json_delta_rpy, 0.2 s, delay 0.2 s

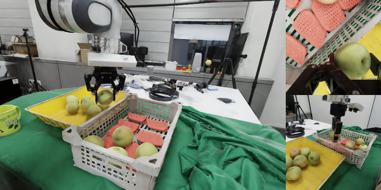R 482 26 159, 3 9 -100, -73 68 4, 60. Camera 93 -297 357, 86 38 -34, 42 -91 5

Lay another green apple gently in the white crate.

{"arm": {"position": {"x": -6.5, "y": -15.4, "z": -19.9}, "rotation": {"roll": 0.8, "pitch": -0.9, "yaw": 7.5}, "grip": 0.23}}
